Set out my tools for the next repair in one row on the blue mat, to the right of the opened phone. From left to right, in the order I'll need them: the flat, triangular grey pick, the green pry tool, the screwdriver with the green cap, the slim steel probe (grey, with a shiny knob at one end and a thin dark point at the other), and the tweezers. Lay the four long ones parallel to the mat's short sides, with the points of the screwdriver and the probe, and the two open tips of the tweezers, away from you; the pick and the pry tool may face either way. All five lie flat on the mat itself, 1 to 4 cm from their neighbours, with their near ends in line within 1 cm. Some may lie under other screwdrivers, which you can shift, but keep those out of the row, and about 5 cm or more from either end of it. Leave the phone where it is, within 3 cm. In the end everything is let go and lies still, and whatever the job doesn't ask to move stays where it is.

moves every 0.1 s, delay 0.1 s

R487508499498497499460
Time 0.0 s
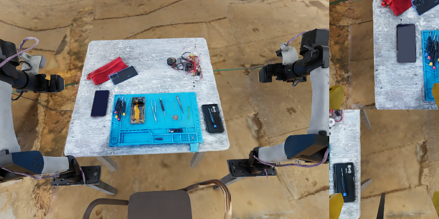C560 R609643373496588548600501506094 L388642359500587549600498504094

R474516498497494497460
R464522497496492496468
R474513498499495497489
R477509499501497497494
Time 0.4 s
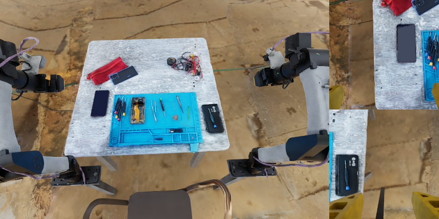C560 R600650372494591541599499516048 L388642359500587549600498504094

R474509499501497497500
R466514498499495496500
R474510499500496497500
R476511500500497497500
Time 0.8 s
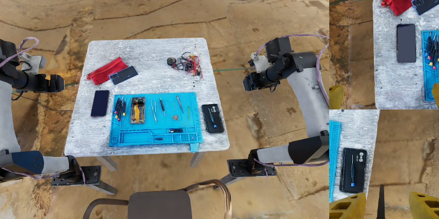C560 R590654371494593538597496524045 L388642359500587549600498504094

R473515501499497497500
R466519500497494497500
R473515502498496498500
R474516503498497498500
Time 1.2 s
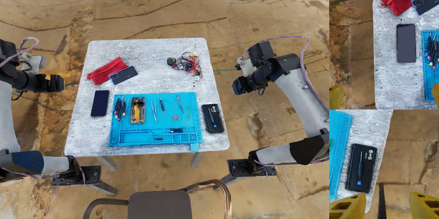C560 R581659370494594534595494532045 L388642359500587549600498504094

R471517502498496497500
R463520500497493497500
R472517500497495498500
R473517501497496498500
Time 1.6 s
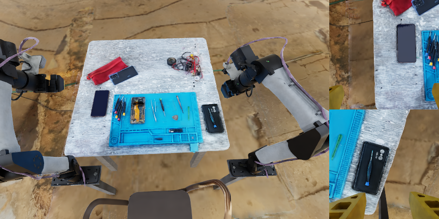C560 R571664370494595530591493540045 L388642359500587549600498504094

R471516500497495498500
R463520499497493497500
R471515500498495498500
R471513502499495499500
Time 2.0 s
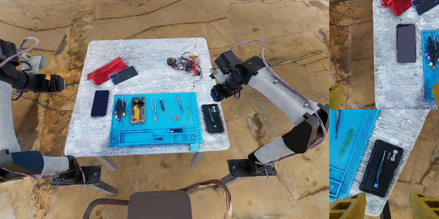C560 R561671368495597525588493548045 L388642359500587549600498504094

R469513502499495499500
R461516501498493499500
R468512502498494499500
R469511502498494500500
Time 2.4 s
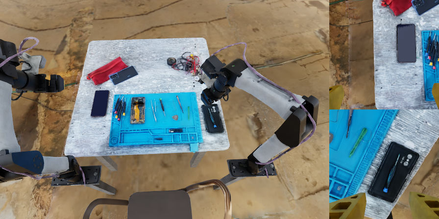C560 R551677368496598520583492555045 L388642359500587549600498504094

R467511502498494501500
R459515500497492501500
R466513499498493501500
R467515498497493501500
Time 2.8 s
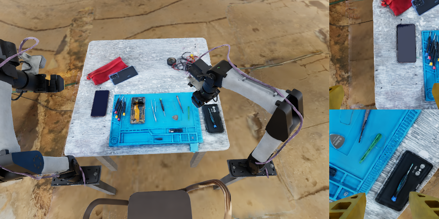C560 R542682368496598517579492561045 L388642359500587549600498504094

R466515498497493501500
R459518499496491501500
R467516498497493501500
R469518497496492501500
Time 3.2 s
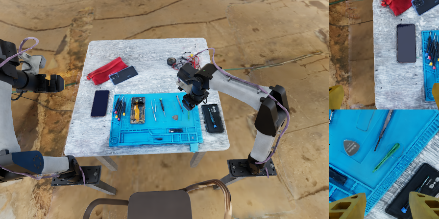C560 R532688368496599514574494567045 L388642359500587549600498504094

R469519497496492501500
R464521498496491502500
R469520496496492501500
R476519496497493501500
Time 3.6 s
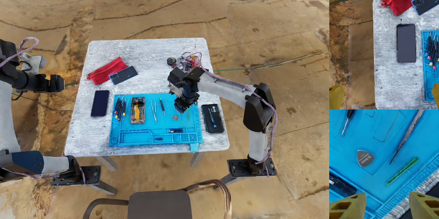C560 R524695367496599510569496572045 L388642359500587549600498504094

R482516497498495502500
R484516498498495502500
R485516498498496502500
R487516497498496501500
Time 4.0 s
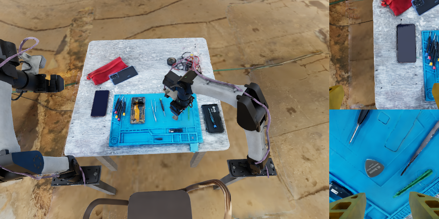C560 R519700367494599508566497575045 L388642359500587549600498504094

R489514497498496500500
R490512496498497500500
R491511496498497500500
R491510497498497501500
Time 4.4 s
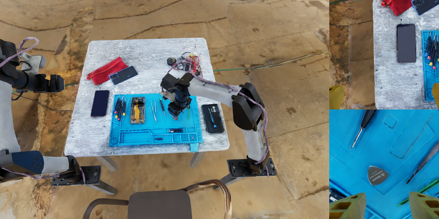C560 R517704367495600508565498576045 L388642359500587549600498504094

R490510497498497501500
R492508497498497501500
R494507496498498500500
R495504496
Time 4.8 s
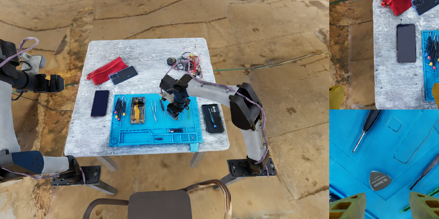C560 R516706367494600507564498577045 L388642359500587549600498504094

R495503496
R496503497
R496503497
R496502497
R498501498
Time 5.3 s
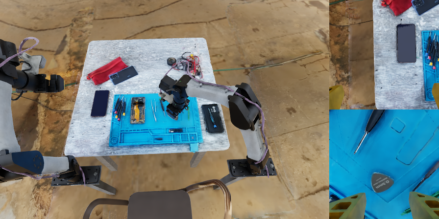C560 R515707367494600506564499577045 L388642359500587549600498504094

R499499499
hold
hold
hold
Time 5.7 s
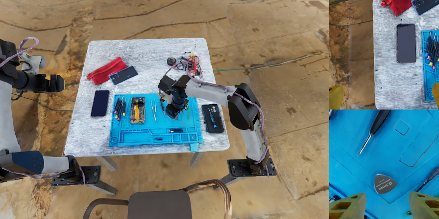C560 R514706367493600506563500578045 L388642359500587549600498504094

R502501499
hold
R501508498498500498500
R500514497497500496500
R500514497497500496500
R501514496497500496500
R502511496498500497500
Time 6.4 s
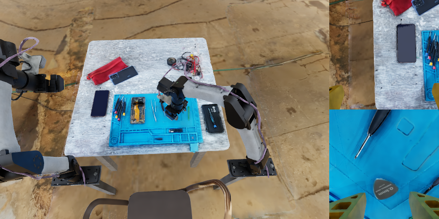C560 R514710366496600503563500578045 L388642359500587549600498504094

R502508497
R501509498499500498500
R502510497
R502512497498500497500
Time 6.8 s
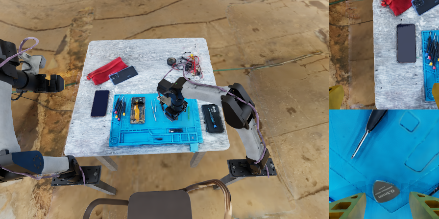C560 R515713366498600502563500578045 L388642359500587549600498504094

R502509497
R502509497
R502507498499500498500
R501505498
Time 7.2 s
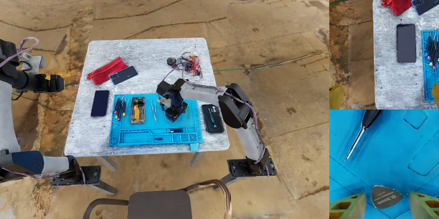C560 R515715365500600500563499578045 L388642359500587549600498504094

R501505498
R501503498
R501503498
R501504498
R501504498
R501503498
R501503498
R501503499
R501503499
R501503498
R501503499
R501503499
R501503499499500500495
R501503499499500500495
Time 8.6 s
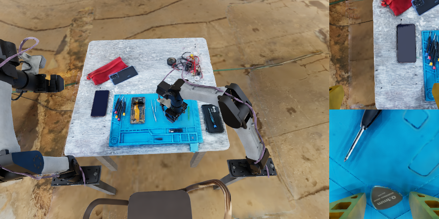C560 R515716365501600500563499578044 L388642359500587549600498504094

R501503499499500500494
R502503500500501499494
R502503501500501499494
R502503501500501499494
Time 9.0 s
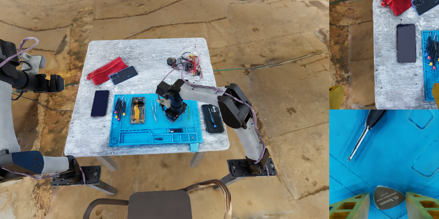C560 R515716365501600500562500578036 L388642359500587549600498504094

R502503501500501499494
R502503500500501500494
R502503500500501500494
R502503500500501499495
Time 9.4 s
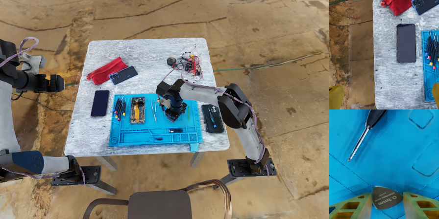C560 R515716365501600500562500578032 L388642359500587549600498504094

R503503500499500499495
R502497501500500501507
R500491502501500502500
R498481503503500504500
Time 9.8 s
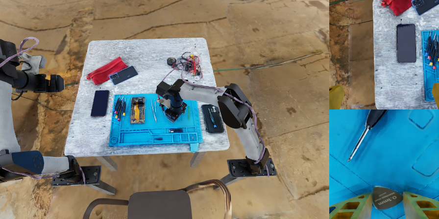C560 R515716365501600500562500578032 L388642359500587549600498504094

R497471505505500506500
R491467503505493506500
R486464500505486506500
R480462498505479506500
R476462498505475506500
R476467498504474505500
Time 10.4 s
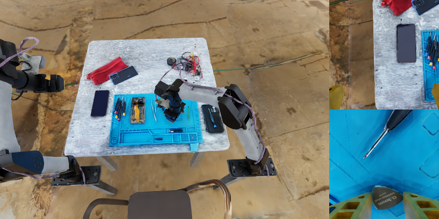C560 R512713364499600501553500585032 L388642359500587549600498504094

R480475497503474503500
R482481496503473501500
R483481495503473501500
R481478496503473502500
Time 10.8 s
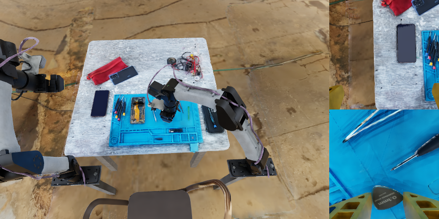C560 R505711362498600501531499595032 L388642359500587549600498504094

R481477496503473502500
R481478497503473502500
R482480496503472502500
R483484495503472502500
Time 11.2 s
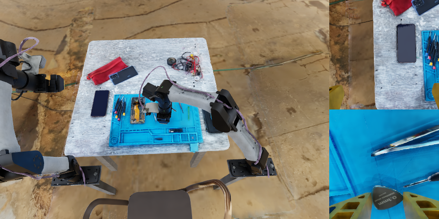C560 R499710360498600501506499600032 L388642359500587549600498504094

R483486495502472502500
R488485498502480502500
R493488500502487502500
R499489501501493501500
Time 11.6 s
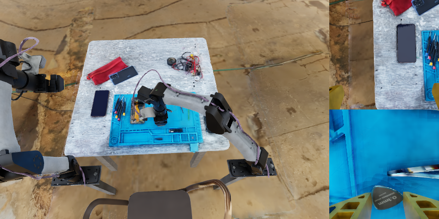C560 R495713358499600501484499599032 L388642359500587549600498504094

R499489502501496501500
R500492502
R499492502501498501500
R499490503501498501500
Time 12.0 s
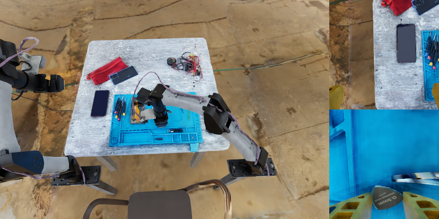C560 R496715358502600499480501598032 L388642359500587549600498504094

R498488503
R498489502
R499492502501499501500
R499492502
